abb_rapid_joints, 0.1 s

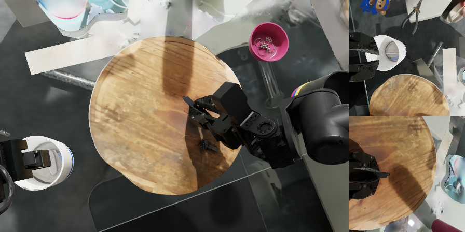R joints -30 -43 97 -105 -68 6 -48, 268 -67 33, 51 25 -82, 45 -90 0, 13. L joints -22 78 -45 -119 132 53 54, 250 282 197, -1 -12 -99, -11 -99 12, 14. Camera 203 141 867, 7 -18 -98, -32 -94 15
T_ROB_R: MoveAbsJ [-30.2,-43.2,96.5,-105.1,-67.7,6.5,-47.7], vmax, fine, tool0;
T_ROB_R: g_MoveTo 12.9;
T_ROB_L: MoveAbsJ [-22.5,78.0,-45.4,-119.4,131.6,52.9,54.4], vmax, fine, tool0;
T_ROB_L: g_MoveTo 14.0;

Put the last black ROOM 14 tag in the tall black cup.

T_ROB_R: MoveAbsJ [-30.5,-43.7,96.4,-106.1,-68.4,7.3,-48.1], vmax, fine, tool0;
T_ROB_R: g_MoveTo 3.8;
T_ROB_L: g_MoveTo 14.2;
